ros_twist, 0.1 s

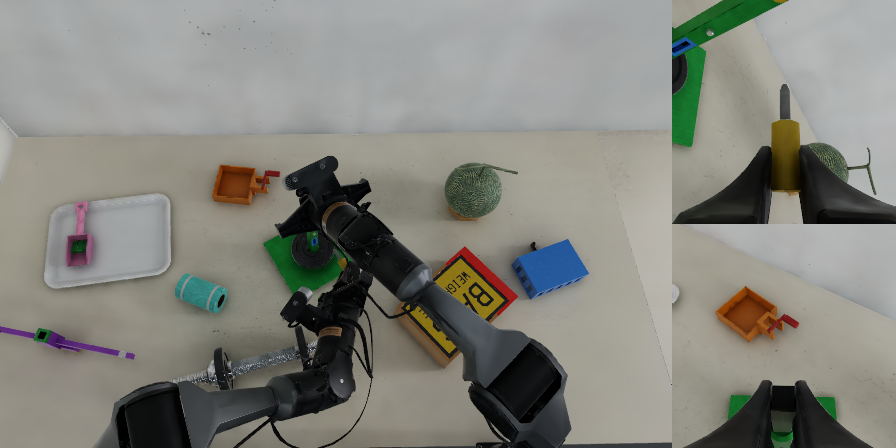R 426 29 264, 66 37 -65, 49 -87 1, 12. L 311 -39 191, 91 -19 -36, 25 -43 86, 14. Camera -2 -7 1046, 43 -1 -90, -2 -100 0

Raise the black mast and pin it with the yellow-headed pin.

right_twist: {linear: {x: 0.001, y: 0.005, z: 0.113}, angular: {x: 0.00, y: 0.00, z: 0.00}}
right_gripper: {position: 0.000}
left_twist: {linear: {x: 0.061, y: 0.037, z: -0.005}, angular: {x: 0.00, y: 0.00, z: 0.00}}
left_gripper: {position: 0.000}
